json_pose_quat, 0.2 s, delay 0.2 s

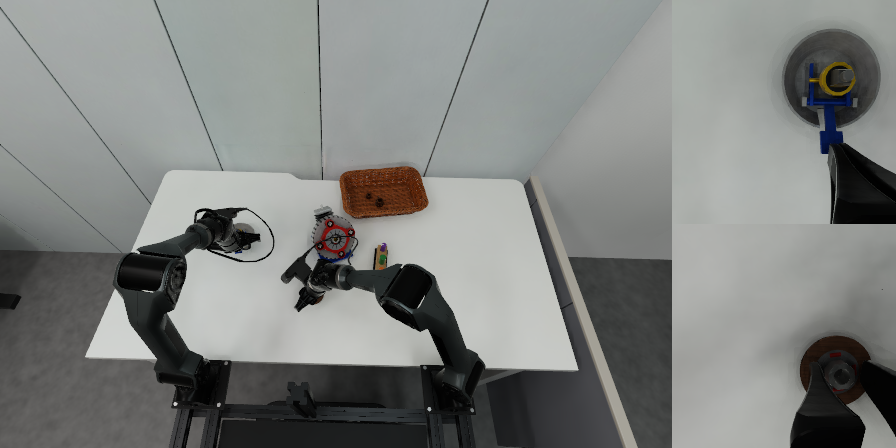R 253 49 25, 16 20 -97, 80 -60 1, 37. L 365 283 83, 23 6 -97, 20 -98 -1, 0. Camera -117 -13 1014, 52 -1 -85, 2 -100 2
{"right": {"position": [0.253, 0.049, 0.025], "rotation": [0.053, -0.887, -0.443, -0.117], "gripper": 0.037}, "left": {"position": [0.365, 0.283, 0.083], "rotation": [0.018, -0.987, -0.102, -0.120], "gripper": 0.000}}

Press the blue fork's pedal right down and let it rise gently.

{"right": {"position": [0.253, 0.047, 0.024], "rotation": [0.053, -0.888, -0.441, -0.118], "gripper": 0.038}, "left": {"position": [0.362, 0.281, 0.078], "rotation": [0.015, -0.988, -0.092, -0.123]}}
